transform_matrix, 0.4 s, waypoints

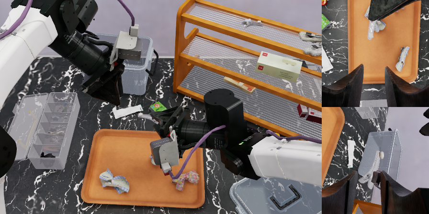R 329 10 169, 32 91 -28, 37 15 92, 30. L 343 93 236, -7 -68 -73, -100 4 7, 27. Camera -115 -3 734, 65 0 -76, 1 -100 0
right matrix: -0.872 0.372 0.319 0.329 0.396 0.151 0.906 0.010 0.289 0.916 -0.278 0.169; gripper: 0.030
left matrix: 0.020 -0.997 -0.073 0.343 -0.731 0.035 -0.681 0.093 0.682 0.067 -0.728 0.236; gripper: 0.027

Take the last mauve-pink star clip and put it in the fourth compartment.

right matrix: -0.901 0.290 0.322 0.331 0.361 0.091 0.928 0.016 0.240 0.953 -0.186 0.201; gripper: 0.027
left matrix: 0.013 -0.997 -0.074 0.343 -0.731 0.041 -0.681 0.093 0.682 0.063 -0.728 0.236; gripper: 0.026
